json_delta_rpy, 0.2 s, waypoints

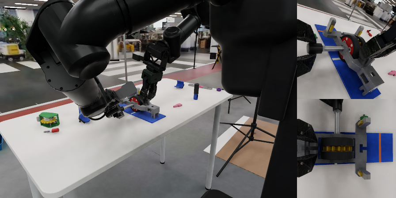R 397 11 71, 28 0 -96, 1 -100 1, 25. L 451 133 48, 52 -70 -48, -69 -1 -73, 24. Camera -232 644 403, 65 -68 -34, -72 -70 0

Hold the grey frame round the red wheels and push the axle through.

{"right": {"position": {"x": 0.0, "y": 0.0, "z": 0.1}, "grip": 0.00}, "left": {"position": {"x": -0.5, "y": -15.9, "z": 0.1}, "rotation": {"roll": 0.0, "pitch": 0.0, "yaw": -0.1}, "grip": 0.00}}
